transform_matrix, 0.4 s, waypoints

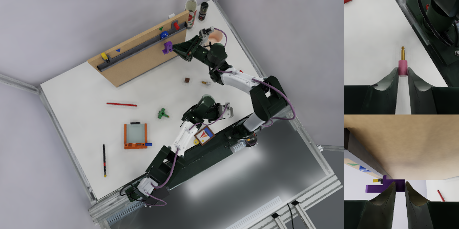R 500 -150 226, 88 47 1, 1 0 -100, 14. L 131 -230 62, -42 -81 -41, -89 45 2, 14. Camera 166 55 958, 10 -6 -99, -49 -87 1
right matrix: 0.472 0.006 0.881 0.500 -0.881 0.003 0.472 -0.150 0.000 -1.000 0.007 0.226; gripper: 0.014
left matrix: -0.168 -0.891 -0.421 0.131 -0.370 0.453 -0.811 -0.230 0.914 0.020 -0.406 0.062; gripper: 0.014

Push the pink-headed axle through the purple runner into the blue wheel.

right gripper: 0.000
left matrix: 0.138 -0.990 -0.030 0.166 -0.463 -0.038 -0.886 -0.229 0.876 0.137 -0.463 0.094; gripper: 0.000
